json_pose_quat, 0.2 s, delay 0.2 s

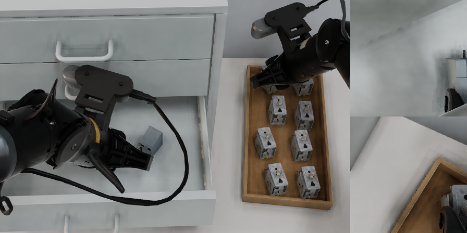R 626 -192 49, 47 25 -85, 46 -89 -1, 25. L 420 81 127, 45 -16 -88, -35 -94 -1, 19. Camera -1 -3 765, 60 -1 -80, -1 -100 1
{"right": {"position": [0.626, -0.192, 0.049], "rotation": [0.072, -0.935, -0.224, -0.267], "gripper": 0.025}, "left": {"position": [0.420, 0.081, 0.127], "rotation": [0.042, 0.953, -0.175, 0.245], "gripper": 0.019}}

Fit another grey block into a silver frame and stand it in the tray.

{"right": {"position": [0.607, -0.196, 0.124], "rotation": [0.075, -0.914, -0.226, -0.327], "gripper": 0.000}, "left": {"position": [0.362, 0.084, 0.184], "rotation": [0.027, 0.947, -0.205, 0.246], "gripper": 0.000}}
